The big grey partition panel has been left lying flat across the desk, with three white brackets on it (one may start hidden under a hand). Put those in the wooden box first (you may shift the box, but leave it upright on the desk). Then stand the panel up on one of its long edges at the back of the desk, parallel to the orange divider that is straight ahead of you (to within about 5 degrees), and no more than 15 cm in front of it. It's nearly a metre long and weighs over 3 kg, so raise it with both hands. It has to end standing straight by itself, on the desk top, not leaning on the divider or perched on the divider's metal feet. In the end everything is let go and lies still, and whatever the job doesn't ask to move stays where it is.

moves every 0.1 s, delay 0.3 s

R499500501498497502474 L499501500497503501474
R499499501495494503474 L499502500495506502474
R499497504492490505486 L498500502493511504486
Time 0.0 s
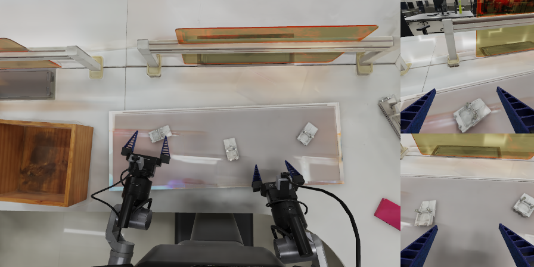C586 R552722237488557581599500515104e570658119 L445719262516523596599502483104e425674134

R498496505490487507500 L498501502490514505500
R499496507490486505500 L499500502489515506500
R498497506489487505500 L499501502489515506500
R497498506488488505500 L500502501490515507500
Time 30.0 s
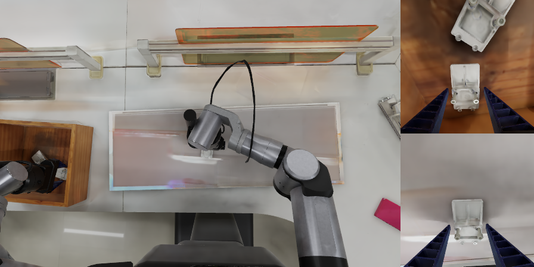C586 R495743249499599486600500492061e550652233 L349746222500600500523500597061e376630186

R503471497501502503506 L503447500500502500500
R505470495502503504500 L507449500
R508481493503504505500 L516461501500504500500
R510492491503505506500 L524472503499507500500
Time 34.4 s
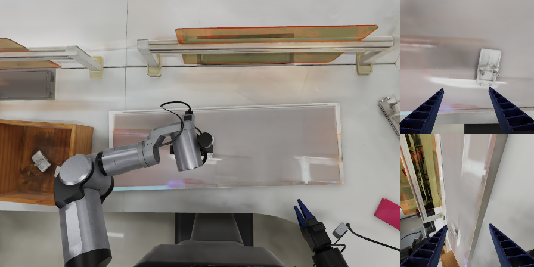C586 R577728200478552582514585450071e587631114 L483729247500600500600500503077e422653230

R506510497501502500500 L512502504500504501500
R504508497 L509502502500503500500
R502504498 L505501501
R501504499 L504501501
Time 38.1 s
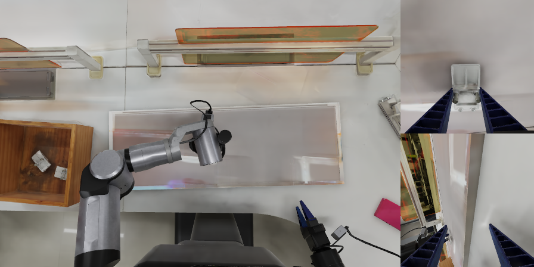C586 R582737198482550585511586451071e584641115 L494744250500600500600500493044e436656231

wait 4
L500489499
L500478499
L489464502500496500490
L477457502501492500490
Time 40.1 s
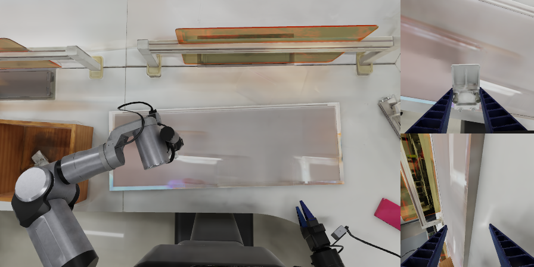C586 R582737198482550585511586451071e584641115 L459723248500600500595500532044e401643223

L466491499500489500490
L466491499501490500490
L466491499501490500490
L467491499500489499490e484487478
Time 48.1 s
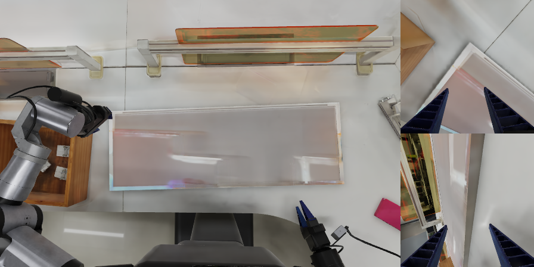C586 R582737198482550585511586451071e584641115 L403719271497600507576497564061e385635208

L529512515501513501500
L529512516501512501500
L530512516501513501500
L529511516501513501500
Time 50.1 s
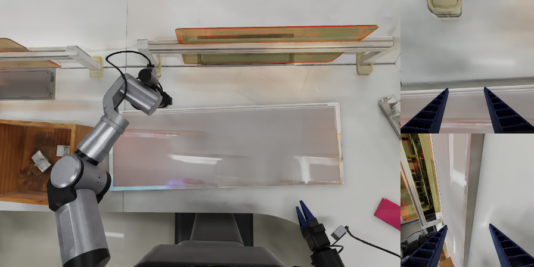C586 R582737198482550585511586451071e584641115 L448738292500599513600500502061e419650230

hold
hold
hold
L500506501
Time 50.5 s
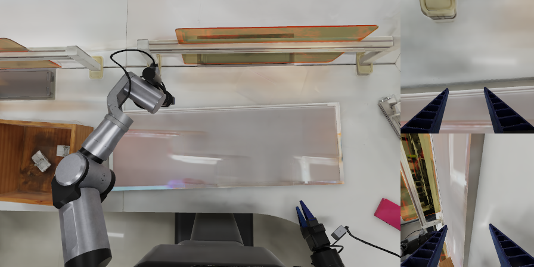C586 R582737198482550585511586451071e584641115 L449738293500599513600500500061e422650231

L500512501
L500522500
L500530499
L499524490
L498515484
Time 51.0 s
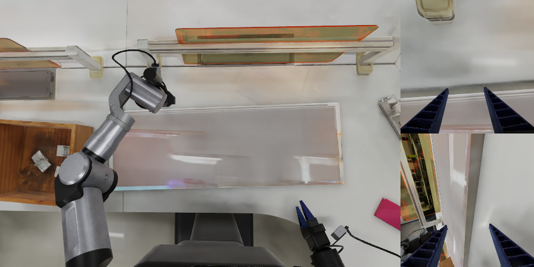C586 R582737198482550585511586451071e584641115 L450743294500599514600500499061e423652231

L499507481
L500502479
L500501477
L501504472
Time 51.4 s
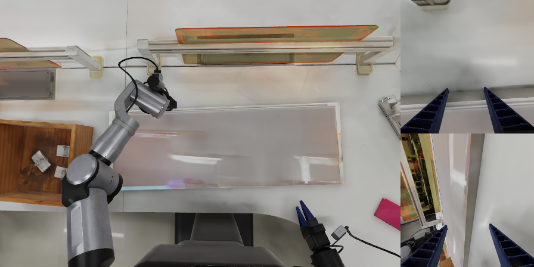C586 R582737198482550585511586451071e584641115 L450749290500599514600500500061e424655229

L502505471
L502504472
L502504472
L502504471
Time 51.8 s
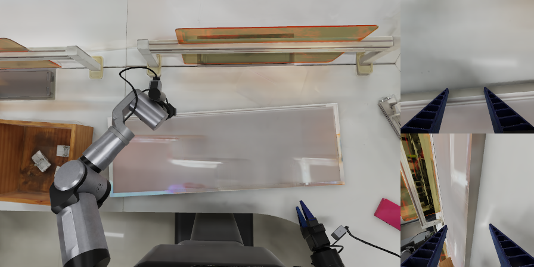C586 R582737198482550585511586451071e584641115 L449749284500599515600500500061e416656225

L502505471e487508484
L502505471e488508484
L502504471
L502503472
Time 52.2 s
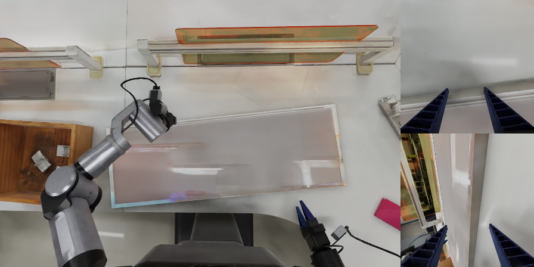C586 R582737198482550585511586451071e584641115 L450748275499599516600501500061e410657221

L502503473
L502504476
L502504479
L501503482
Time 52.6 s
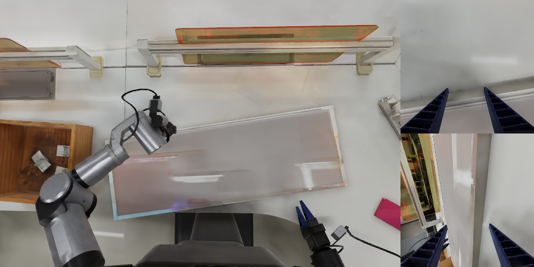C586 R582737198482550585511586451071e584641115 L450749267499599515600501500061e406659216

L500503484
L501504485
L501504489
L500504493
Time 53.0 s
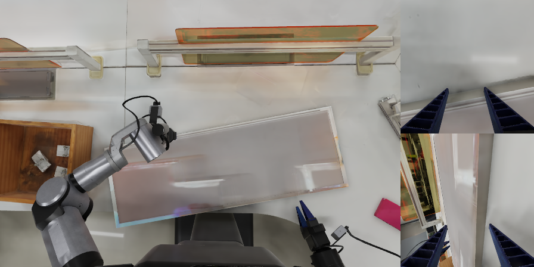C586 R582737198482550585511586451071e584641115 L450749262500599515600500500061e404659214

L500504497
L500503500
L501502500
hold
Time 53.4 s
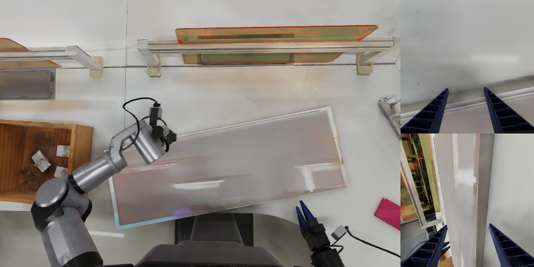C586 R582737198482550585511586451071e584641115 L450749261500599515600500500061e403659213

hold
hold
hold
L500490501
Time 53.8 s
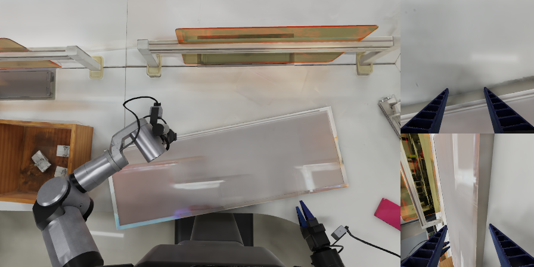C586 R582737198482550585511586451071e584641115 L450750261500599514600500500061e403659214

L500478502
L499468497503496496525
L497464492505492492525
L495478480504489489513
L496490476505487488500
L494496471505486488500
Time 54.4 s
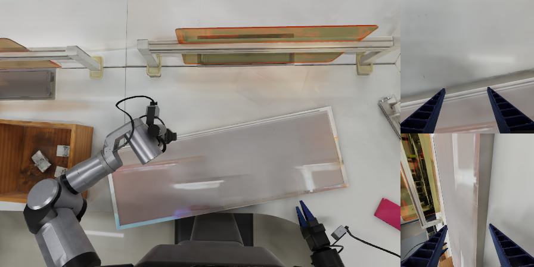C586 R582737198482550585511586451071e584641115 L450740260503599515600497504078e399655212

L495495471506486488500
L495496469505486488500
L495496468505487488500
L494496468505486489500e486486447
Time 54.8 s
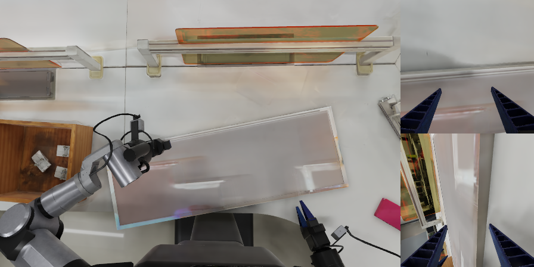C586 R582737198482550585511586451071e584641115 L447735250516596524595478523085e386650197

L494496466505486489500e491486445
L494496466506485489500
L492497464505485489500
L493498463505485489500
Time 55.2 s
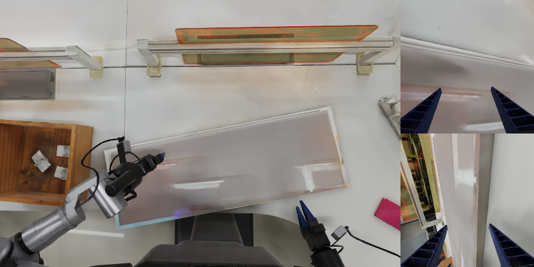C586 R582737198482550585511586451071e584641115 L445734237527588539580457541085e379644173

L493498464505485490500
L492498463505485490500
L491498464505484491500
L489501462504484492500
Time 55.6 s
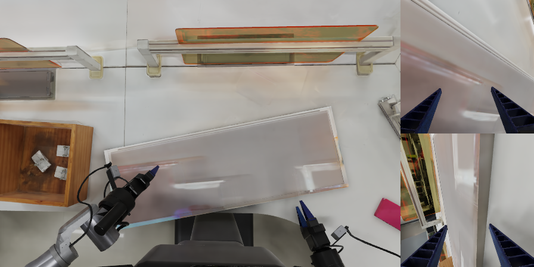C586 R582737198482550585511586451071e584641115 L442732225531580551564443551085e381639151

L489500463505485493500
L488501463504485494500
L489501463504486494500
L489502464504487495500
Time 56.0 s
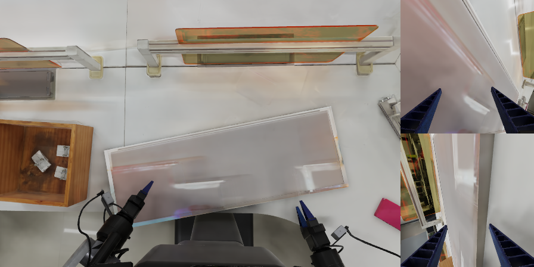C586 R582737198482550585511586451071e584641115 L440731211529571564543430558085e394634126

L489503463504486496500
L490502463504486497500
L490503462503487497500
L491503463503487497500
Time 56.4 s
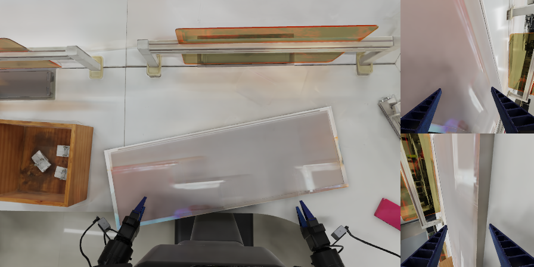C586 R582737198482550585511586451071e584641115 L436731197521563575523423559085e411629112

L491504463503488498500
L492514466503489498500e516511498
L493522470502491498500
L498516485501496499500
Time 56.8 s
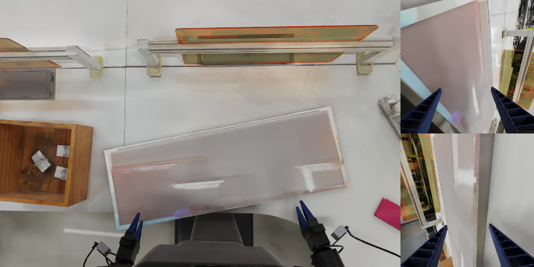C586 R582737198482550585511586451071e584641115 L432731183509557582508418557085e424628106

L499517494
L499519499
L499520499500499500500
L500513499
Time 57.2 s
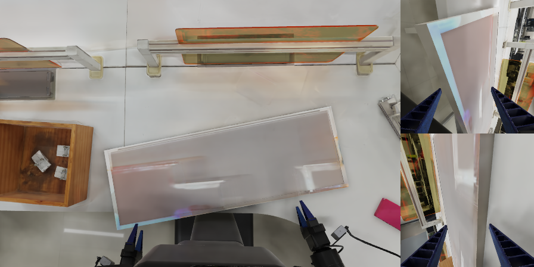C586 R582737198482550585511586451071e584641115 L429738173501555583501417555085e429633106

L500510500
L500510500
L500509501
L500508500
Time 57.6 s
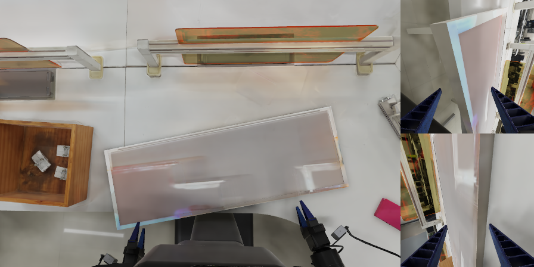C586 R582737198482550585511586451071e584641115 L429745172500555583500417555085e429640108

L500507500
L500507500
L500507501
L500505501
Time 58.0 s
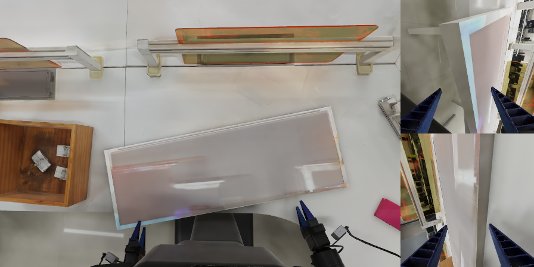C586 R582737198482550585511586451071e584641115 L429748172500555583500417555085e429644109

L500502501
hold
hold
hold
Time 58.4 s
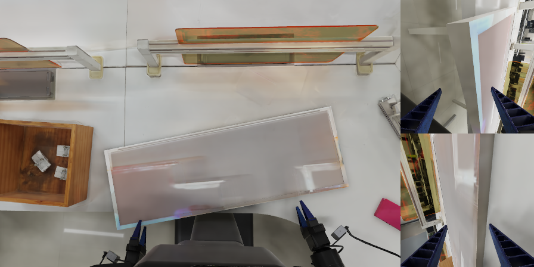C586 R582737198482550585511586451071e584641115 L429751172500555583500417555085e429646110

L500500506
L500500512
L499499517
L498499517
L498500515
L498500512
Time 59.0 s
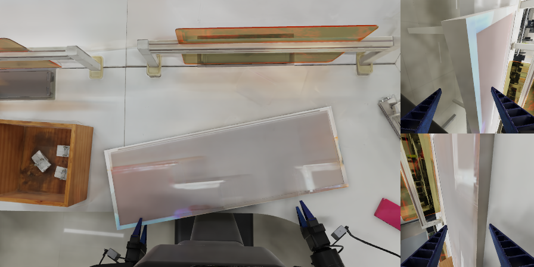C586 R582737198482550585511586451071e584641115 L430751175501555583500417555085e429647110

L498499509
L498499508
L498499508
L498499508
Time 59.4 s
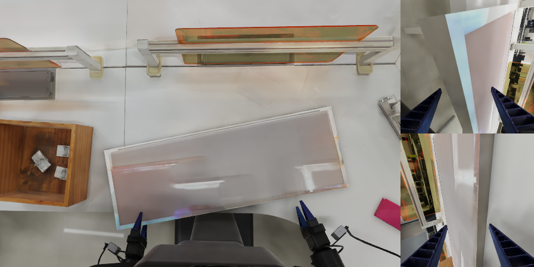C586 R582737198482550585511586451071e584641115 L430752180501555583500417555085e429647111

L498499508
L498499506501500500460
L498499503501500500460
L498500500500500501460
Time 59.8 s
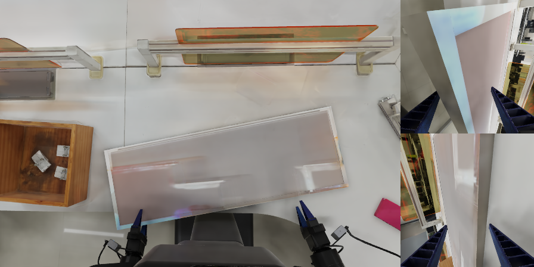C586 R582737198482550585511586451071e584641115 L430752183501555583500417555085e429648111

L498501500499500501460
L498501500499500501460
L498501499500500500460
L499501498
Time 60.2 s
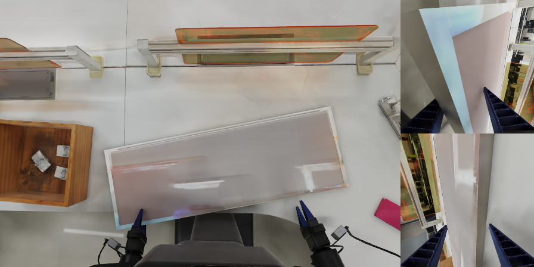C586 R582737198482550585511586451071e584641115 L430751184501554584500416554060e429648111

L499501498
L499501498
L499501498
hold
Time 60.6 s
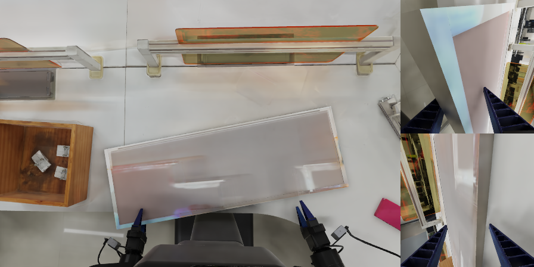C586 R582737198482550585511586451071e584641115 L430751185501554584500416554060e429648111

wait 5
L499496499
L499491499
L500483499500500499490
L500478501
L501475505502500498490
L501474508503500498460
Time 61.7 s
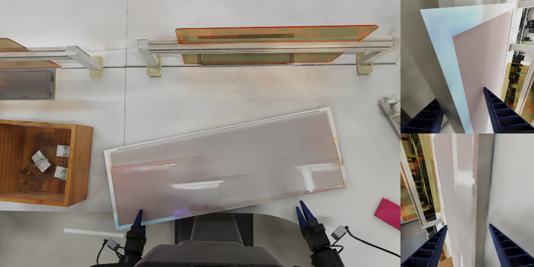C586 R582737198482550585511586451071e584641115 L429750183501556583500417556060e428646110

L501478509503500498460
L501483509503500499460
L502487508504500499460
L502490508504500500460
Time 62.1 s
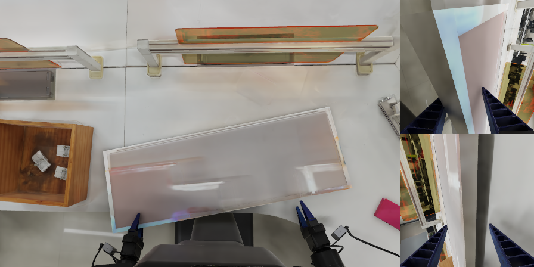C586 R582737198482550585511586451071e584641115 L429743182502557582498418557053e427639108

L502492508503500500490
L502493507503500500490
L502493507503500499490
L502493507503500499490
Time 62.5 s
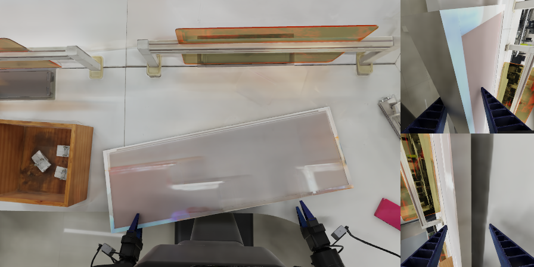C586 R582737198482550585511586451071e584641115 L429741183502557582498418557051e426637108

L502494507
L502495506
L502496504
L501498502
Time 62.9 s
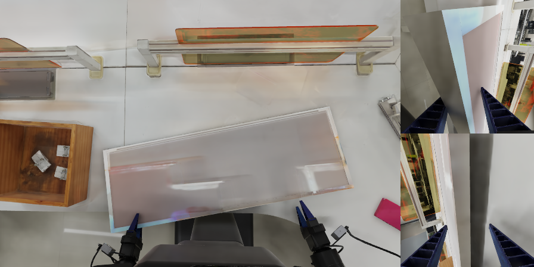C586 R582737198482550585511586451071e584641115 L429741183502556583497417556050e426637107

hold
hold
hold
R496503509
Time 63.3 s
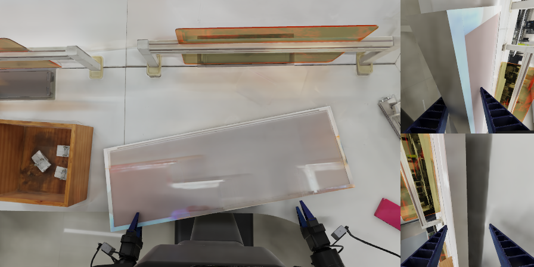C586 R582737198482550585511586451071e584641115 L429740184502555584497416555048e426637107

R491507518500501500500
R488505524
R489504522
R491503519
R494502514
R496500511
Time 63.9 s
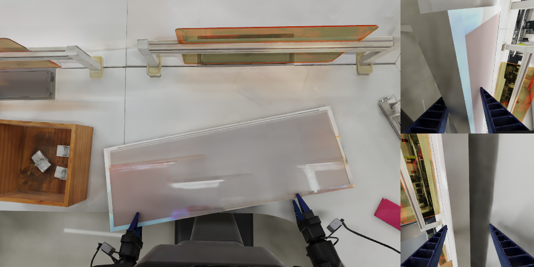C586 R579739205483551585511586451071e584644116 L429740184502555584497416555048e426637107

R496500510
R497500509
R497500507
R498500506
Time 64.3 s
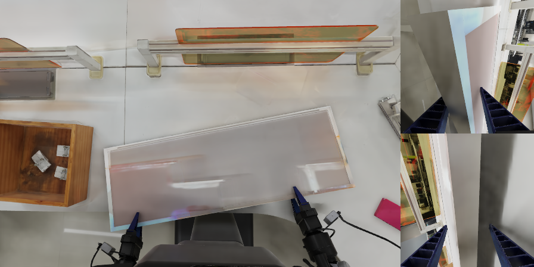C586 R577740210483550585510586451071e585647118 L429740184502555584497416555048e426637107

R498500506
R498500506
R497500506
R498500504
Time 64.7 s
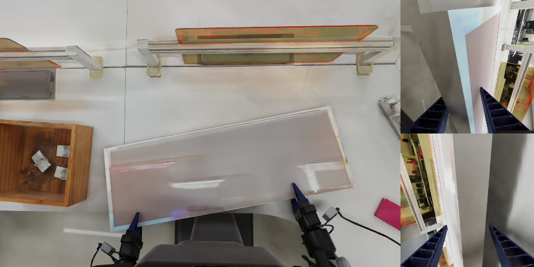C586 R576740213483550585510586451071e585648119 L429740184502555584497416555048e426637107

R499499501500500500460
R500500500500500500460
R500500500500500500460
R500500500500500500460
